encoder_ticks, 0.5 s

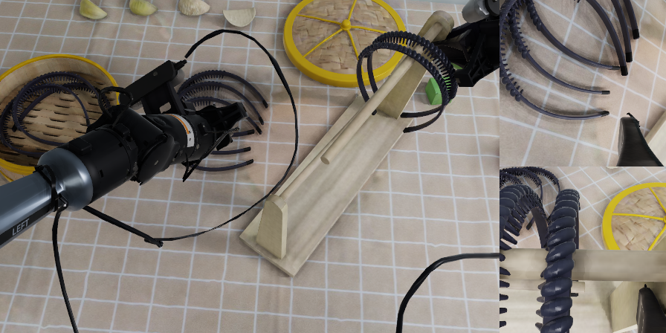R joints -4 126 -118 50 66 -77, 544 -187 194, 42 67 -62, 86 -52 2, 11. L joints -26 100 -67 7 20 -61, 422 97 116, 59 -25 -76, 31 -81 51, 23. Camera 6 0 753, 50 6 -86, 12 -99 0
2001,3482,702,2615,2802,1173,11,1752,3183,1282,2130,2281,1353,23

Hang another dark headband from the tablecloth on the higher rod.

2001,3482,702,2615,2802,1173,6,1768,3239,1167,2098,2481,1148,24
